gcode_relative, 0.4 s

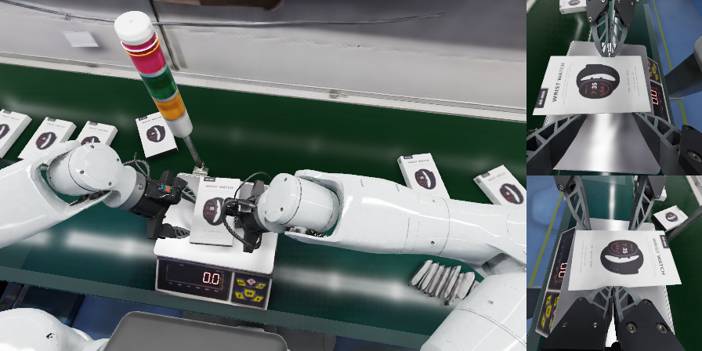R 283 42 156, 10 51 -86, 99 -2 10, 0. L 276 156 154, 3 -51 -86, -100 -7 0, 69. Camera 99 -42 791, 43 6 -90, 14 -99 0

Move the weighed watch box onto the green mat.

T1 G91 G1 X-3.6 Y12.9 Z-0.2 A0.0 B0.0 C0.0 S0.2
T2 G91 G1 X-3.9 Y12.0 Z-0.5 A0.0 B0.0 C0.0 S68.8
